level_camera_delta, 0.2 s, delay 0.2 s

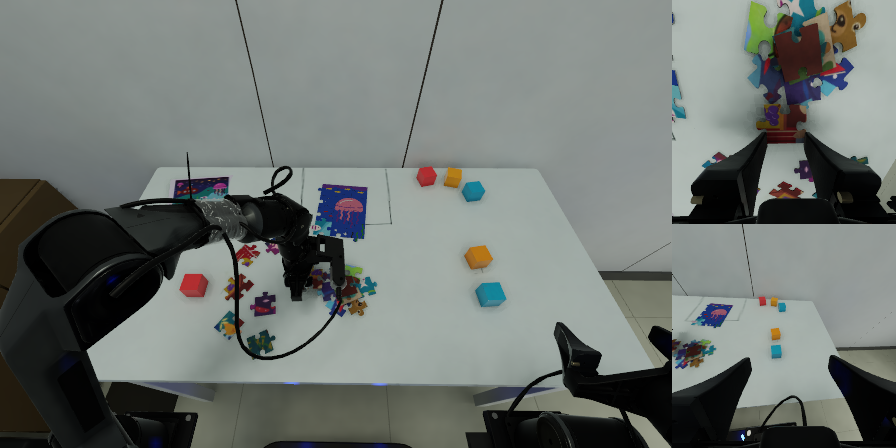R 334 366 99, 15 51 84, 99 -13 -10, 100. L -80 583 286, -1 100 -2, 2 -2 -100, 47. Camera 617, -1 80 60, 100 1 0

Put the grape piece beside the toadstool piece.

R500500500500500500500 L439499518501500498496
